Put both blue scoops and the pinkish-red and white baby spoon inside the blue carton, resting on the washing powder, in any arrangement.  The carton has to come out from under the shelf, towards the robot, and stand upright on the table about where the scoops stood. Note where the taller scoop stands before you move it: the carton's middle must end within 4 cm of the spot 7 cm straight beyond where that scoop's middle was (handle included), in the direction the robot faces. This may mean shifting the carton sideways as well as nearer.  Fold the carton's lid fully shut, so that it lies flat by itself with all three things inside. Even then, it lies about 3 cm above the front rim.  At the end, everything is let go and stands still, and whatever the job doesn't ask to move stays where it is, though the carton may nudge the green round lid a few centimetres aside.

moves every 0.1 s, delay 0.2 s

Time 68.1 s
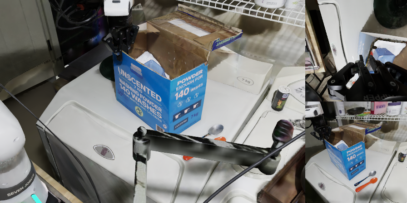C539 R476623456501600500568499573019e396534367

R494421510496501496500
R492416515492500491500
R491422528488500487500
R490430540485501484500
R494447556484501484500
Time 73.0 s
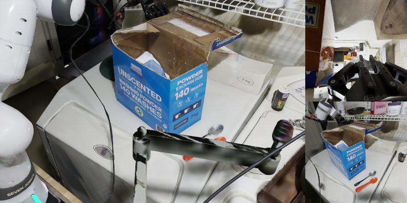C539 R517622509569554452558499582019e432564431

R502467501
R499455497497500501500
R496446494497500501500
R489440487497502501500
R482436479497504501500
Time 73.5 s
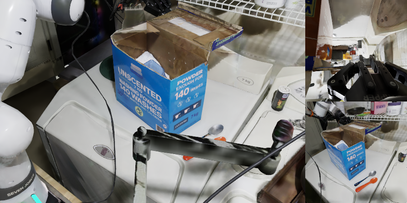C539 R518611511570555453557497582019e430563430

R474439470497507502500
R468444464497509502500
R465456461497509503500
R463467460498509503500
R466477463498508503500
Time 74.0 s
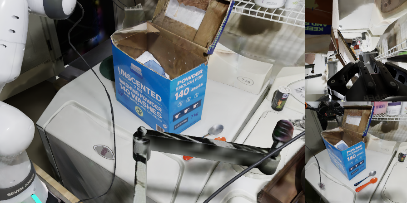C539 R510590504567553448563497578019e426559428

R464488460498509503500
R461496457498511503500
R462500458498511502500
R461507457501508504500
R461513455503505506500
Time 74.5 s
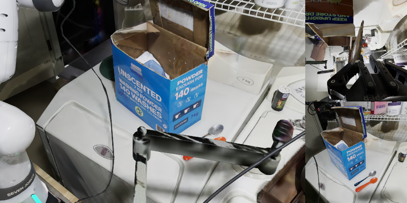C539 R499583495561554442570498571019e422552422

R465515457504504507500
R472520454509502510500
R479526453513501513500
R488532449516501516500
R494534445518501517500
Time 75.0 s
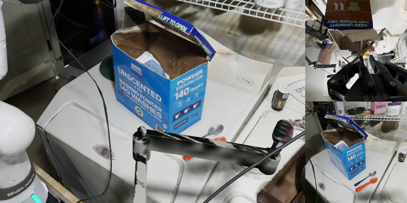C539 R489588485553564444572500569019e418544410

R500535446517501516500
R503534450515501514500
R501530459511500511500
R499528468508500510500
R497526475507499509500
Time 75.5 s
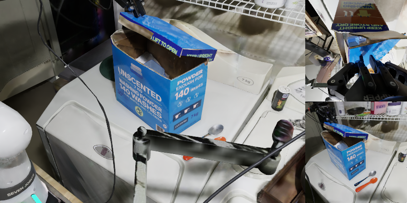C539 R491597471540581458574498567019e413537393

R497524480506499508500
R498521482506499507500
R497516485505499506500
R497514487504499505500
R496514489503500504500
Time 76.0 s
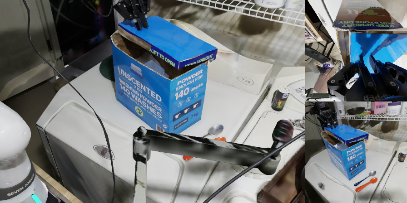C539 R492603466536586463574499568019e410535386

R496515490503500504500
R497516491503500505500
R497514491503500504500
R497513491502500504500
R497513491502500504500
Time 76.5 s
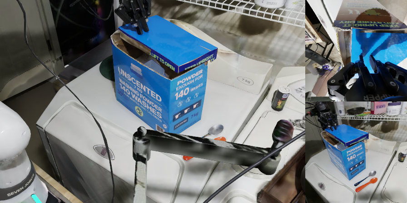C539 R493605465536586464573498568019e410535385

R497513491501500504500
R497513491501500505500
R497513491501500505500
R497513491501501504500
R497513491500501504500
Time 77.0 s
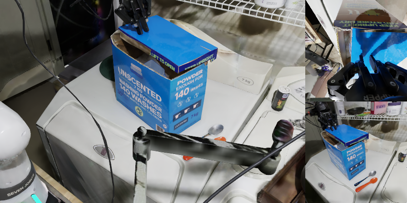C539 R493605465535587465573498569019e409534384

R497513492500501504500
R497513492500501504500
R497513492500501504500
R497513492500501504500
R497513491500501504500
R497513491500501504500
R495501490500501503540
R494489489500501503540
R492469487500501503539
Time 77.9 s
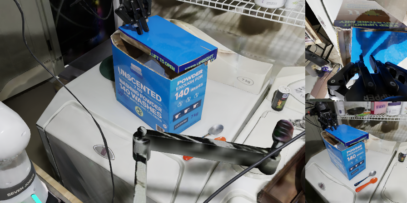C539 R493605464535587466573498569021e409534384

R489449487500501503530
R488442489500501503521
R488443492500500503513
R490462496500500503500
R491480499499500504500
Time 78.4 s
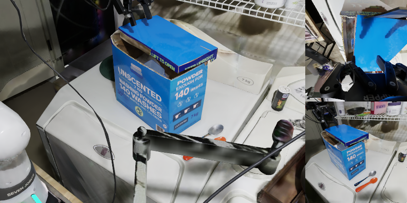C539 R492591461535587466573497568060e407534381

R493493500499500504500
R494498500499501504500
R494498500499501503500
R494498500499501503500
R496498501
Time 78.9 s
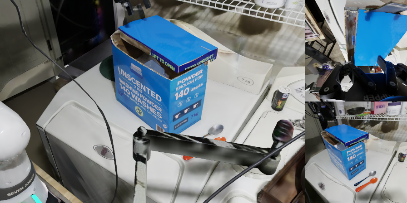C539 R491587460534588466573498568060e406534380

R497498502
R499499502
hold
hold
hold
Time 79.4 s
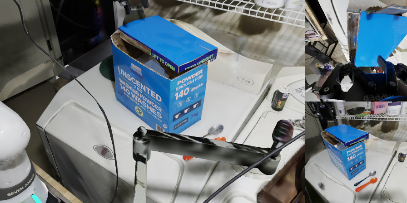C539 R490586460532588465573500568060e407534381

hold
hold
hold
hold
hold
